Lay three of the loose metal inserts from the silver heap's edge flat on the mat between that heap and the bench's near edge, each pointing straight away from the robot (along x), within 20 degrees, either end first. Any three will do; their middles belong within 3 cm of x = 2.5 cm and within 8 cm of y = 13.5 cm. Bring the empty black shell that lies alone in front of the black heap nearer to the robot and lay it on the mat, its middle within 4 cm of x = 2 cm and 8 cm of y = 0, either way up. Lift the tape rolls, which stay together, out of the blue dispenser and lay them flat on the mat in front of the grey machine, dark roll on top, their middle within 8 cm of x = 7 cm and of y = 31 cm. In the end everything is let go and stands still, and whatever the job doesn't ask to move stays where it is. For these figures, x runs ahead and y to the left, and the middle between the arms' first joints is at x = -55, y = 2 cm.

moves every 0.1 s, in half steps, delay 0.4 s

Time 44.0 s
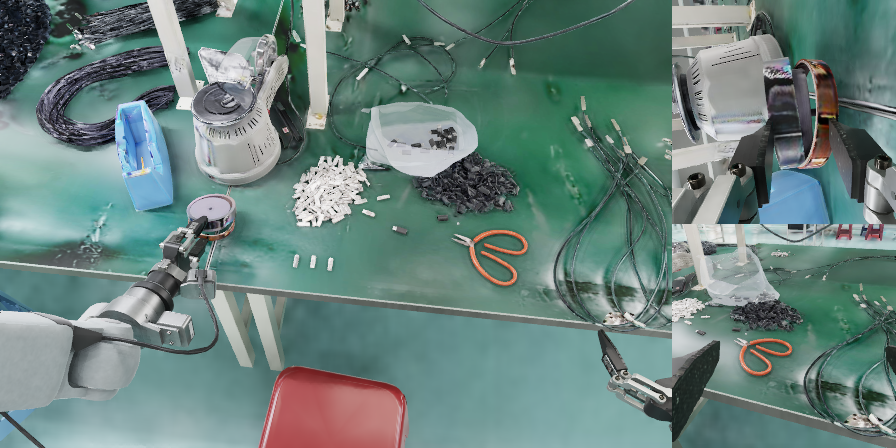C557 R591666317487522597599499513101e583682161 L441702379524534591493594466033e381599281

hold
hold
hold
L500500502494500501539
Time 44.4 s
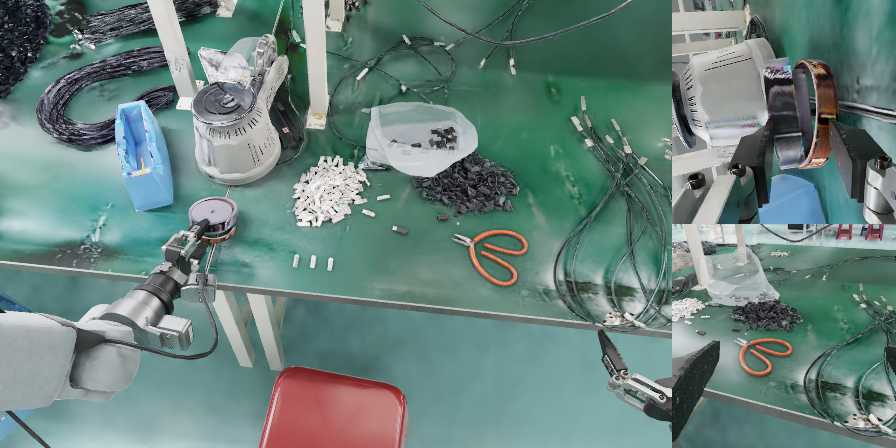C557 R591666317487522597599499513101e583682161 L442704379525534591491594467033e382600282

L501500504488500504539
L501500504477500507534
L502498504469500508515
L502490504467500510500
L500492498467502510500
L496490484473502508500e508458481
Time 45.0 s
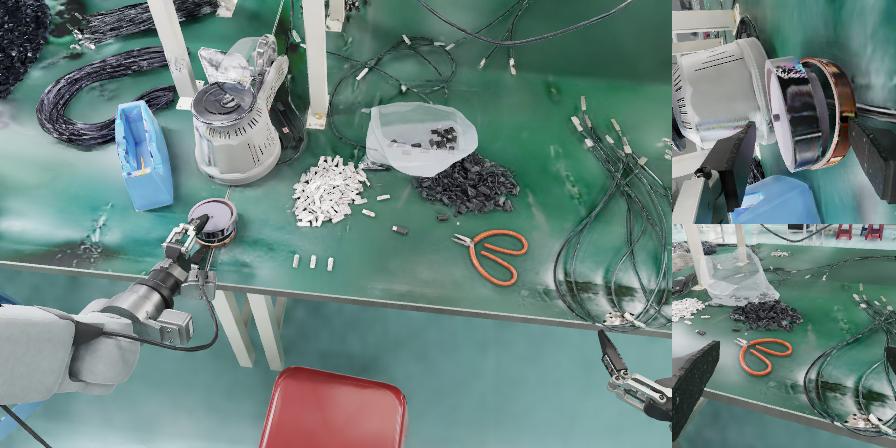C557 R591666317487522597599499513101e583682161 L441706379524542588489591460061e383596282

L486490474479500507500e497468474
L487462461490498503500
L488430457
L494450472
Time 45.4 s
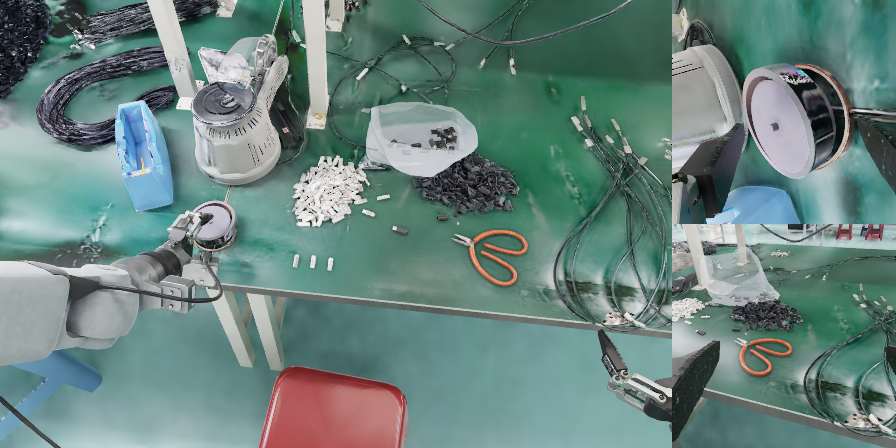C557 R591666317487522597599499513101e583682161 L442708377522564574482577439070e387585280

L497480490e485498476
L498500496e489506491
hold
hold
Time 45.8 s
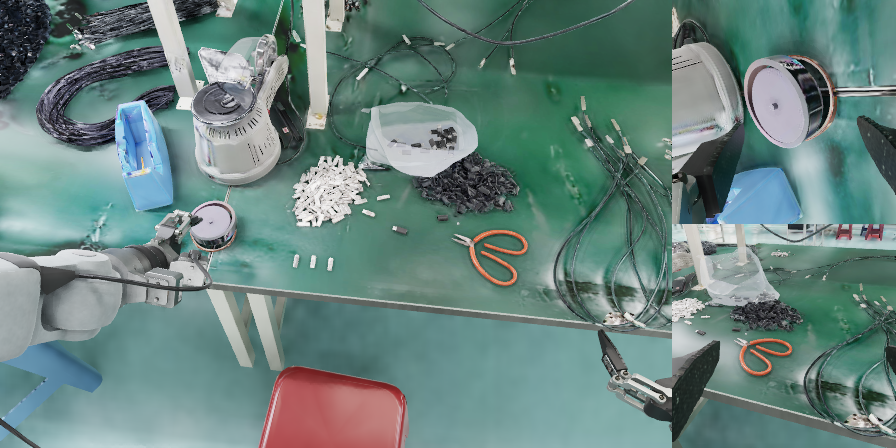C557 R591666317487522597599499513101e583682161 L439700370519569570481572434070e384578272

hold
hold
R485514522490500499460
R469526544482502498460
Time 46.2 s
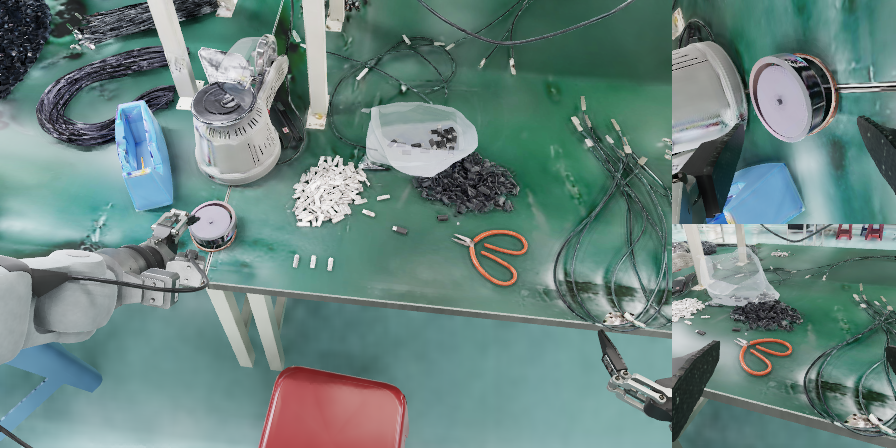C557 R591666317487522597599499513101e583682161 L439699369519569570481572434070e383578269

R455522554482500498460e584490558
R453522555482498498460e612458558
R454530552477498495471
R458532552477500497483
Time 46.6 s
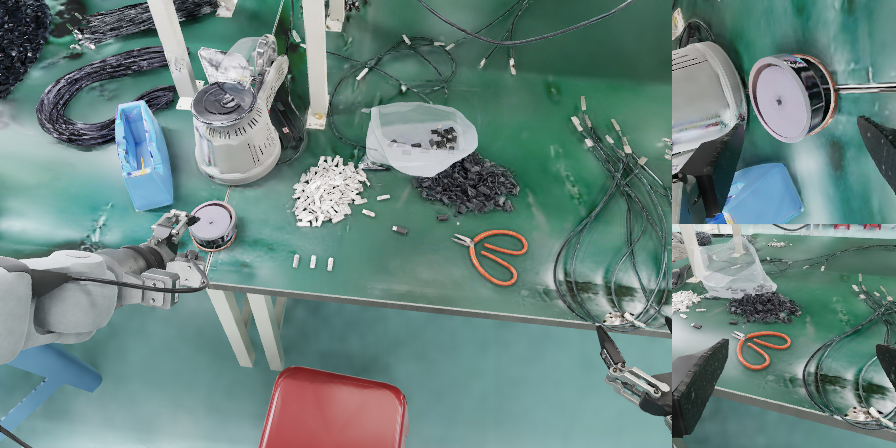C557 R590669320489528595599499512082e587682164 L439699369519569570481572433070e383578269

R456532552477500497495e618416600
R459534554477500495500e602418614
R463532553479498495500
R465530553479500497500
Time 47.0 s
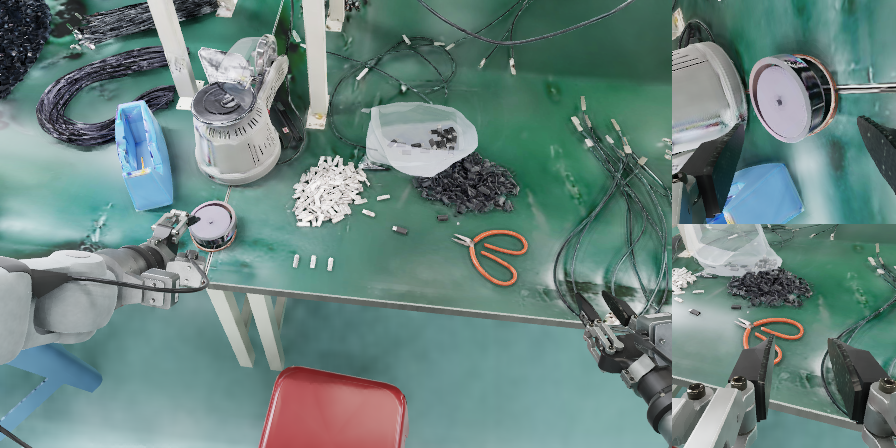C557 R582674331490542590599500510035e608674178 L439699369519569570481572434070e383578269

R465530557477502497500e541444630
R465526557479500495500e529444629
R467524559481500494500
R465524559479500497500
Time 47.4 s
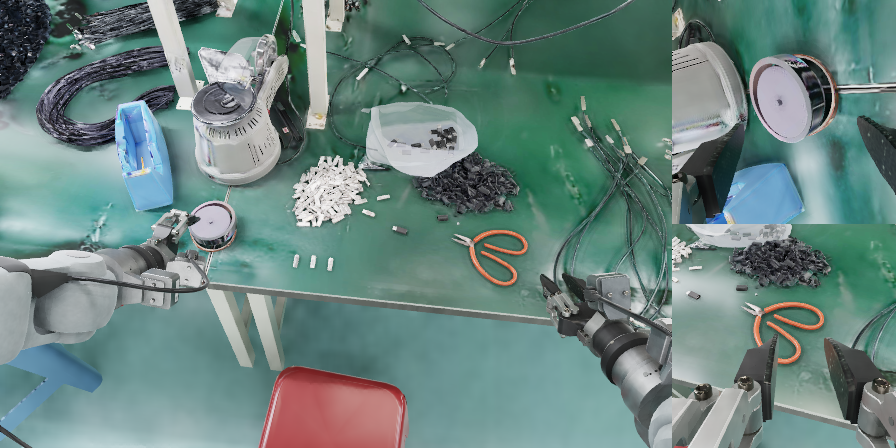C557 R574682342492556582600501510032e626661200 L439699369519569570481572434070e383578269

R465526557479502497500e493454620
R472524560481502494500
R467526559479502495500
R471526558479502497500e470446607
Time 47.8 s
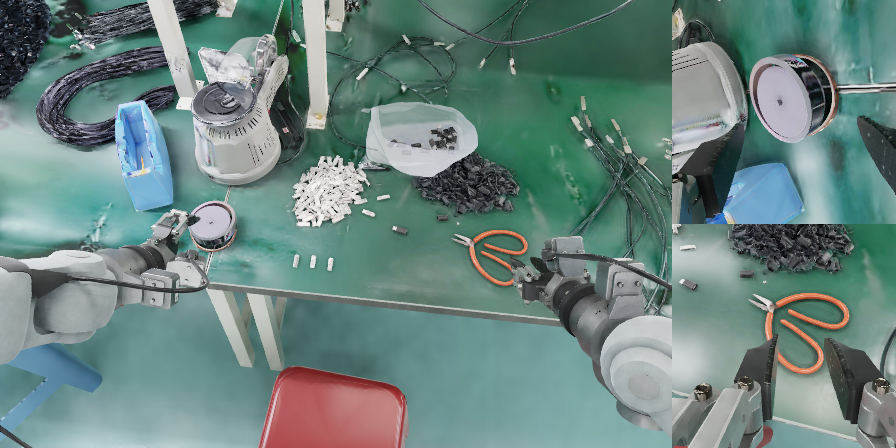C557 R566688352493569572600501509032e630653225 L439699369519569570481572434070e383578269

R474524560479502497500
R477528559479504495500
R475524556481504494500
R491516538487504496500e469444556
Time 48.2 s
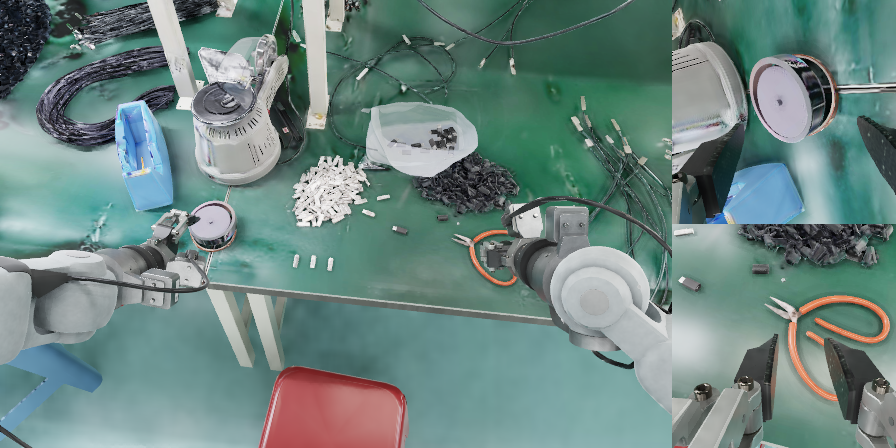C557 R558695362495580560600500508032e626645248 L439699369519569570481572434070e383578269

R496512531490502497500e473450544
R494514529490502497500
R489512528492502497500
R493510523492502497500e472460534
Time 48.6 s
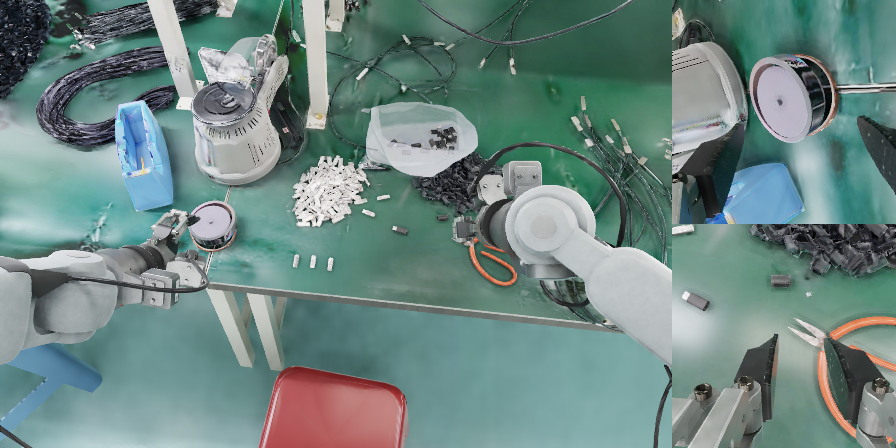C557 R551700372497587549600500507032e618635266 L439699369519569570481572434070e383578269

R494508519494502499500e475458527
R498504518496502499500
R500506512
R496506513496500499500e480468519
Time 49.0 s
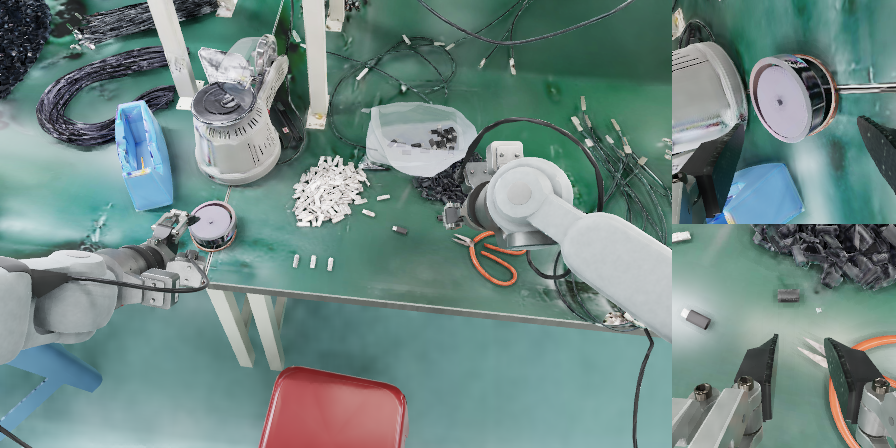C557 R549703377498591542600499506032e612628274 L439699369519569570481572434070e383578269

R493506511494500499500e477458521
R500502514
R503502510
R502502502e495488505
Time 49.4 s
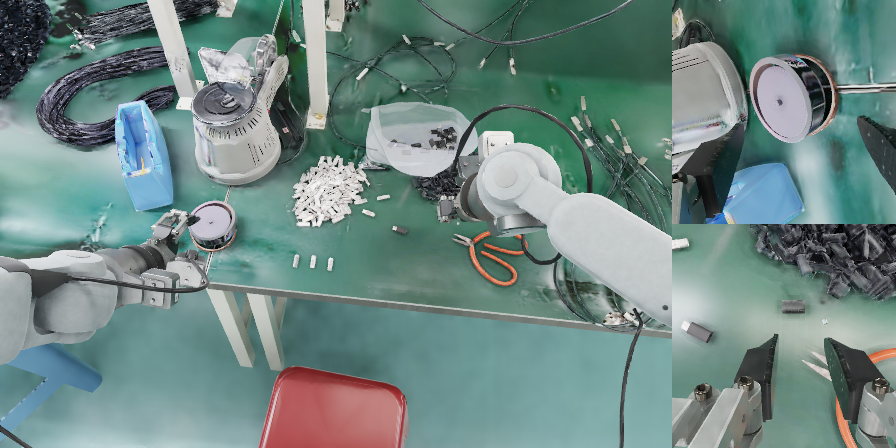C557 R547704380499592539600499505032e608623278 L439699369519569570481572434070e383578269

Re496488502
hold
hold
hold
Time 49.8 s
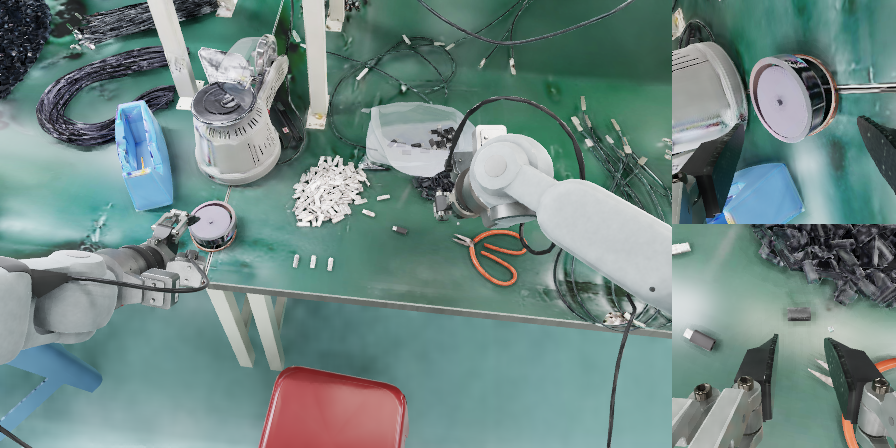C557 R546705382500593537600498505032e605618281 L439699369519569570481572434070e383578269

R497510510500496500500
R498522518500494500500
R504520512e483480512
R505518509498498498500e483470510
R506512515500496498500
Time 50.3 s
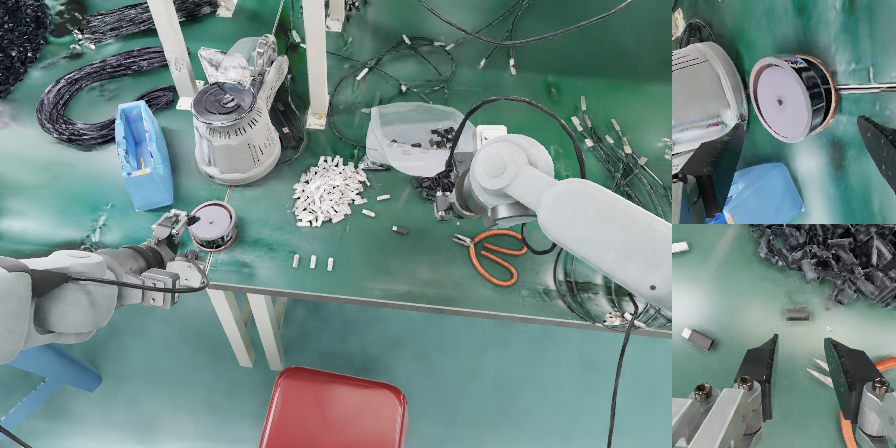C557 R546705382499593537600498506032e604616281 L439699369519569570481572434070e383578269

R508516515
R509512505e487476508
R502512502500498498500e483466508
R507508507
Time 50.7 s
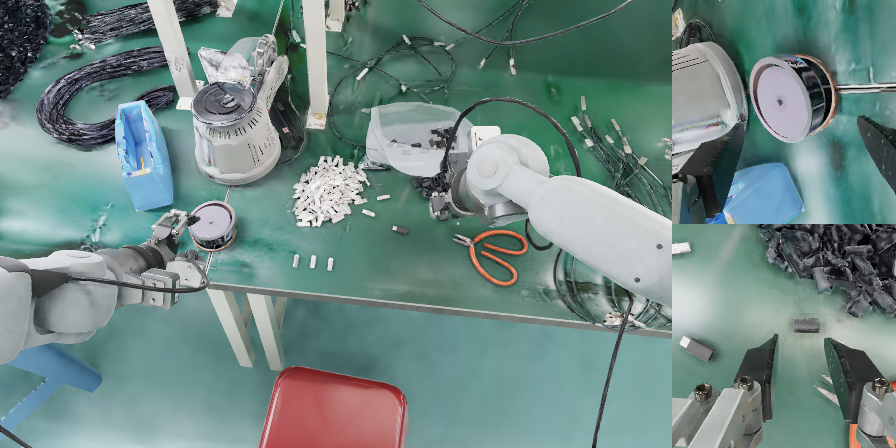C557 R545709385498593537600499509032e601614283 L439699369519569570481572434070e383578269

R505512507
R505514507
R503514506e479476509
R504510503e483472506
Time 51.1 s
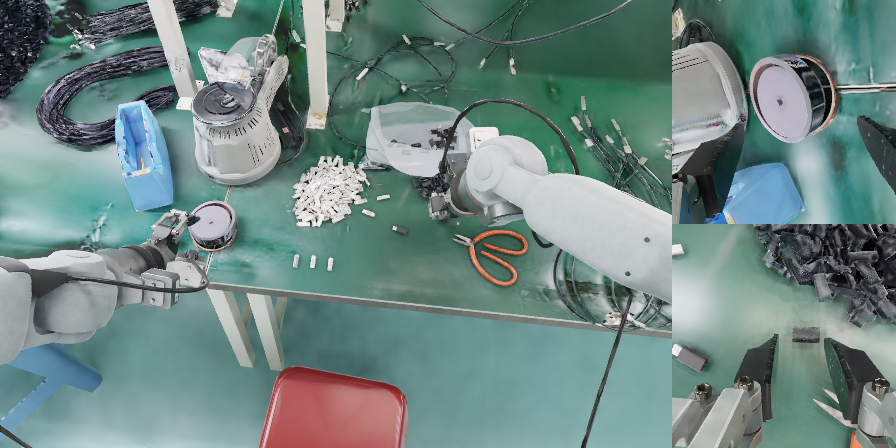C557 R545711386497593537599499511032e599611285 L439699369519569570481572434070e383578269

R510500503
R506498501
hold
hold
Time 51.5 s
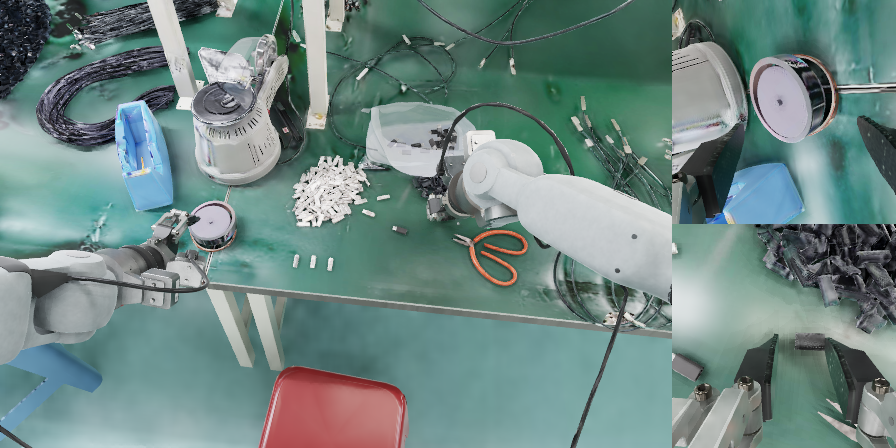C557 R545714387497593537599499511032e596609286 L439699369519569570481572434070e383578269

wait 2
R502500500500498500468
R502500500500498500468
R502500500500500500479
R500500500500500500484
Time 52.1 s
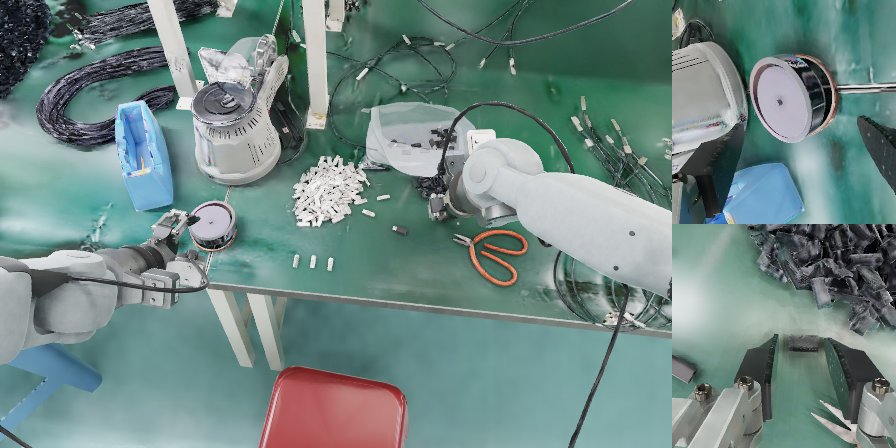C557 R546713387498593537599498511032e596608286 L439699369519569570481572434070e383578269

R500500500500500500484
R500500500500500500484
hold
hold
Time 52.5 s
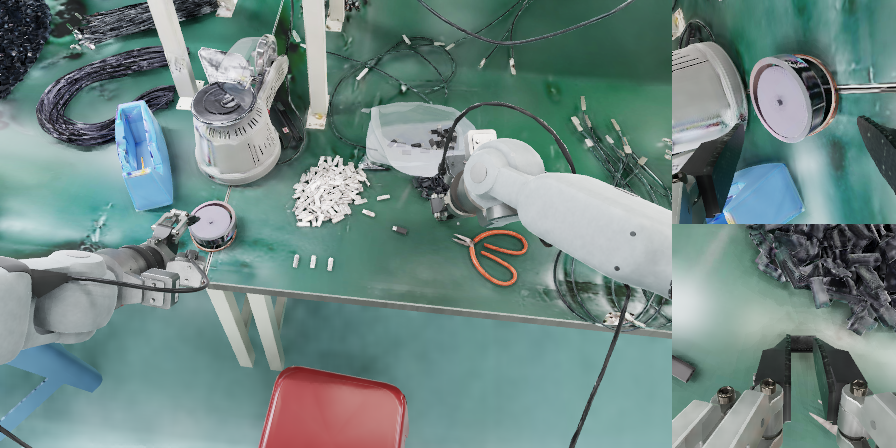C557 R546714387498593537599498511017e596607286 L439699369519569570481572434070e383578269

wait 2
R498480498
R495462495
R482462482
R471474465500502502490e499460492
R457492447e497464492
R460498443500502498490
R458504439
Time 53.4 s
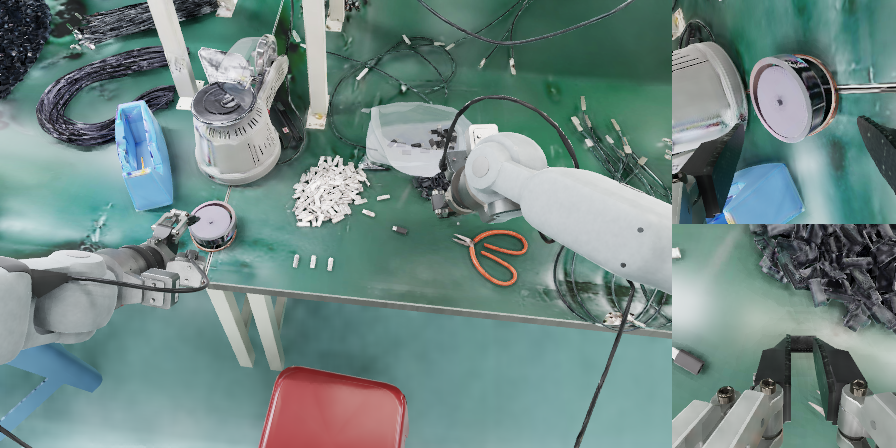C557 R546709386498593537599498510017e596605285 L439699369519569570481572434070e383578269

R456504439500502500490
R456500443
R457500445
R473500465e508516499
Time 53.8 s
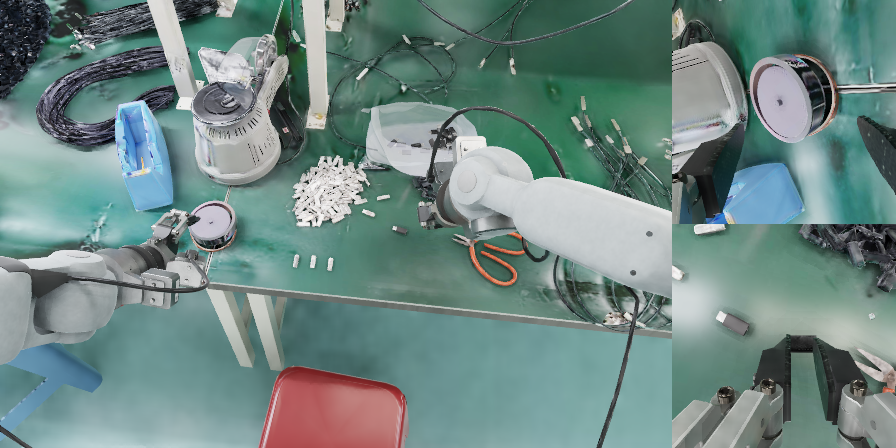C557 R538707377498593537600498508017e597599284 L439699369519569570481572434070e383578269

R478506473498502500490e510524501
R478512473
R476512473
R483508480
